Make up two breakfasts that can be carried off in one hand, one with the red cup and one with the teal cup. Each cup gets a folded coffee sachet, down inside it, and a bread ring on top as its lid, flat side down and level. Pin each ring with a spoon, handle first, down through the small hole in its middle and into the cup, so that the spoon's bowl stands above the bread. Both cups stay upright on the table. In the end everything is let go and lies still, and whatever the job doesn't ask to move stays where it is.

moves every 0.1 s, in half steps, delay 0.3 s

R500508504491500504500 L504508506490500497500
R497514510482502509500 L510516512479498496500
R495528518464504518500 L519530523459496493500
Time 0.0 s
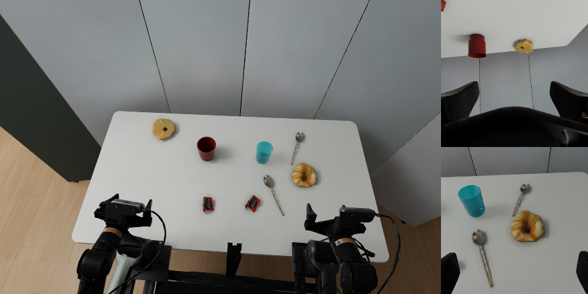C560 R578699313502550587600505495100 L431698321510550586401493515100

R492534525451504522500 L529538531447494489500
R485540530441506528500 L544546538436492485495
R478542534438508529500 L554550543432492483495
R468546540435508530495 L567556550429490484492
R463546546434510529495 L578560553430488487492
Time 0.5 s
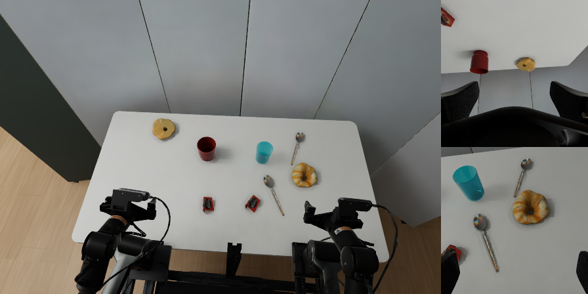C560 R578703316499567574599512491100 L434704325509568572401498514099

R453550552433512526492 L593570556431488490492
R447554560435512523492 L606574556434488489492
R430564567437514522492 L615580552438488489492
R418572573435516521492 L619584547442486491492
R408578574439518518492 L622590538445486492492
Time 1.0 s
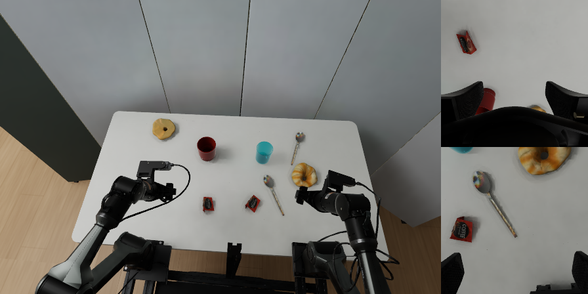C560 R571714325486593534594523474090 L448717335511595529401510505085

R401584571443518516492 L621590530449484494492
R396588564446516513492 L612584519454486497492
R395590556449516512492 L600578511461486498492
R403584545454516510492 L578558502469488500493
R411576538461514511492 L560544497476490499500
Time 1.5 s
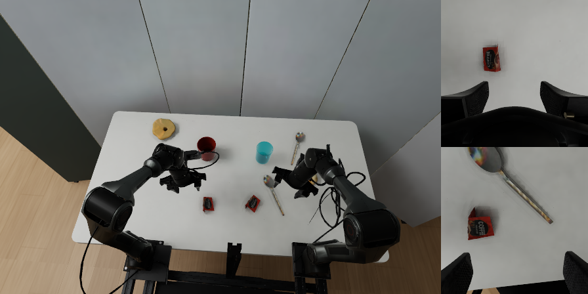C560 R554730340476597491587518454075 L470737344513598488401512492070

R430558523469510509492 L535522493483494498500
R447542511474506507492 L520508492489496499500
R469520500484504505492 L509502491493498501500
R482506495489502503492 L506500492
R490498493495500502492 L506500492
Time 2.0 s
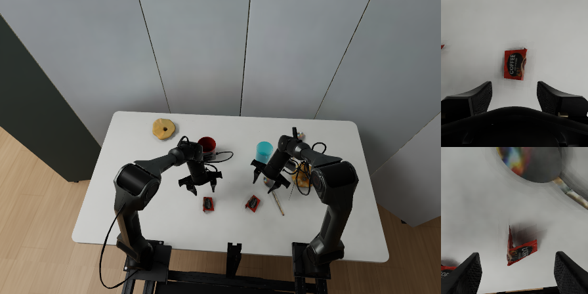C560 R537747350468589469581509442060 L483748346515595473402511483063

R493498492495498502492 L506500492
R495498493495498502492 L505500494
R495498493495498502492 L505500496
R495498493496498500492
R496498494497498501492
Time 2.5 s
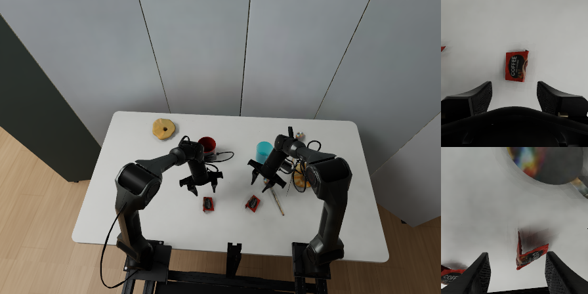C560 R535749351466588466580508441044 L483748346515595471402510483063

R499500497497500501492
R500500500500500500492
R502500501500500500493
hold
hold
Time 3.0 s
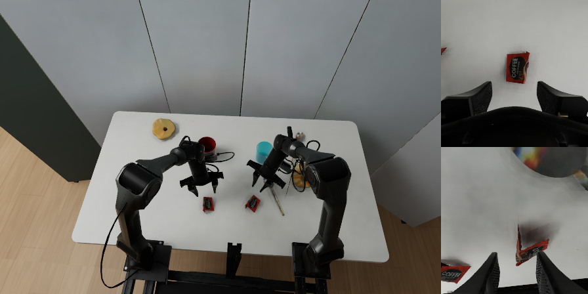C560 R534749350466587464580507441029 L484748345515594471402510482063

hold
hold
R499524497 L500520500
R496546494500502500500 L503538499501498498500
R496562491 L503548499
R496562491500504500500 L503548499
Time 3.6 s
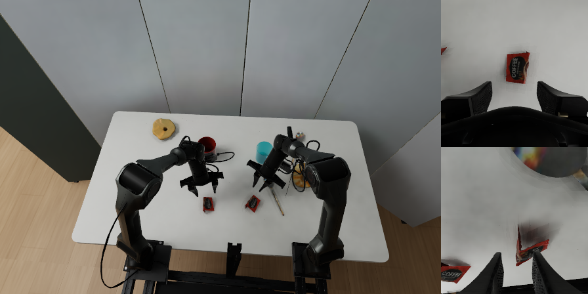C560 R534749350466587464580507441024 L484748345515594470402510482063

R496552491 L503540499
R496532494 L502524501
R496518491 L502522501
R494510490 L500524500
R493510487 L500526500
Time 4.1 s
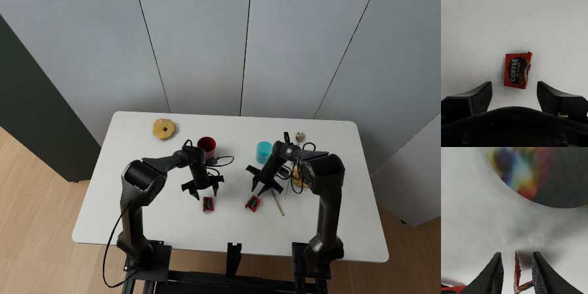C560 R534759349465586464579506439024 L484755344516594470402510480063

R495508488 L499526497
R496508491 L500522500
R495508488 L500516500
R492508485 L499510502
R492508485 L497506501
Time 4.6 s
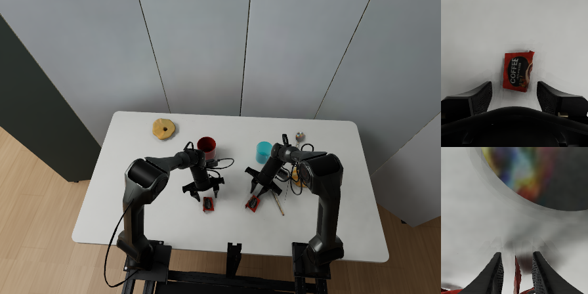C560 R533760348465586464579507439024 L485759344516594470403510480063

R494506490 L497506501
R496504494 L497506501
R499504497503500499495 L497506501503502499495
R500504496503500499495 L498504499503502499495
R500504496503500499492 L500502500503502499492
